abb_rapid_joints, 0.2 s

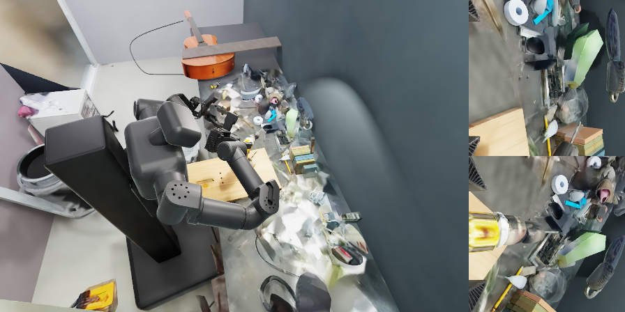R joints -69 -21 80 -128 -114 27 -89, 379 116 272, 67 34 -66, 52 -85 10, 90. L joints 21 13 27 -153 -6 73 -48, 378 333 197, 79 -21 -58, -27 -96 -1, 108. Camera 68 -577 1203, 20 55 -81, 94 -34 0
T_ROB_R: MoveAbsJ [-69.2,-20.9,79.5,-127.5,-113.9,27.4,-89.2], vmax, fine, tool0;
T_ROB_R: g_MoveTo 89.9;
T_ROB_L: MoveAbsJ [20.8,13.3,27.1,-153.3,-6.4,72.9,-47.9], vmax, fine, tool0;
T_ROB_L: g_MoveTo 108.0;

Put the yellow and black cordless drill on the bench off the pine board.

T_ROB_R: MoveAbsJ [-68.6,-21.3,79.9,-126.8,-112.9,27.1,-87.5], vmax, fine, tool0;
T_ROB_R: g_MoveTo 85.1;
